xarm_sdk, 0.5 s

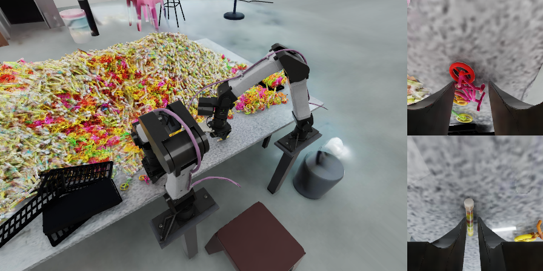R 205 -22 14, 2 9 -100, 99 -11 1, 14. L 196 337 15, 4 -8 -100, -100 7 -5, 43. Camera -263 416 686, 57 -40 -72, -57 -82 0
right.set_servo_cartesian([205.3, -21.5, 13.8, 179.4, -5.5, 83.6])
right.set_gripper_position(136)
left.set_servo_cartesian([196.2, 337.4, 14.9, -177.1, -4.3, -94.5])
left.set_gripper_position(423)

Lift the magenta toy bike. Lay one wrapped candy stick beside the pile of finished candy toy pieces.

right.set_servo_cartesian([201.4, -22.1, 13.9, 180.4, -5.5, 83.9])
right.set_gripper_position(13)
left.set_servo_cartesian([196.6, 338.0, 14.7, -176.9, -4.1, -94.4])
left.set_gripper_position(305)
